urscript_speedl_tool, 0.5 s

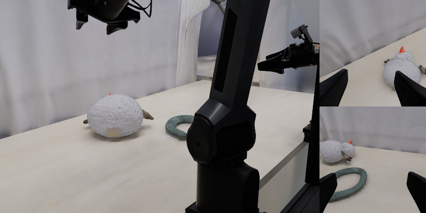R 318 157 1104, -86 21 47, 47 -6 88, 100. L -155 41 908, -47 51 72, 88 20 43, 67. Camera 370, 0 26 97, 100 0 0

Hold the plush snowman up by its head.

speedl(in_tool([0.000, 0.000, 0.000, 0.00, 0.00, 0.00]), a=5) # right
rq_move(0) # right
speedl(in_tool([0.012, 0.034, 0.105, -0.13, -0.08, 0.01]), a=5) # left
rq_move(88) # left
